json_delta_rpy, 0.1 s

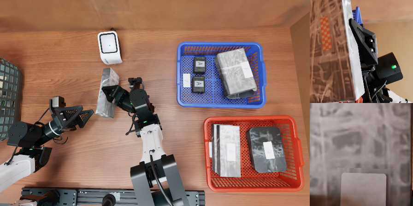R 427 10 91, 42 86 -27, -18 -21 -96, 77. L 349 78 149, 52 -85 -10, 5 -9 100, 97. Camera 305 -196 699, 13 4 -99, 1 -100 -4

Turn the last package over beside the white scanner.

{"right": {"position": {"x": 0.4, "y": -5.7, "z": -6.1}, "rotation": {"roll": -6.9, "pitch": 0.3, "yaw": 1.3}, "grip": 0.38}, "left": {"position": {"x": -3.8, "y": 11.1, "z": 4.8}, "rotation": {"roll": 5.8, "pitch": -1.0, "yaw": 1.5}, "grip": 1.00}}
